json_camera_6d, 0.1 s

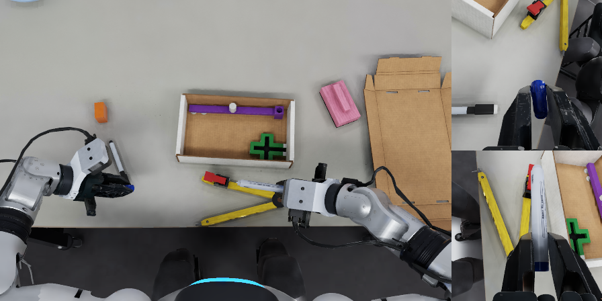R 100 70 839, -69 -8 72, 14 -99 3, 13. L -183 68 854, 75 16 64, 35 73 -59, 12. Camera 938, 0 -28 -96
{"right": {"position": [0.100, 0.070, 0.839], "rotation": [-0.714, -0.123, -0.689, 0.142, -0.989, 0.030], "gripper": 0.013}, "left": {"position": [-0.183, 0.068, 0.854], "rotation": [0.561, -0.666, -0.492, 0.352, 0.730, -0.586], "gripper": 0.012}}

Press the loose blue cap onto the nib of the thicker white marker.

{"right": {"position": [0.100, 0.070, 0.839], "rotation": [-0.714, -0.122, -0.689, 0.141, -0.990, 0.029], "gripper": 0.000}, "left": {"position": [-0.149, 0.062, 0.852], "rotation": [0.494, -0.593, -0.636, 0.215, 0.792, -0.572], "gripper": 0.000}}
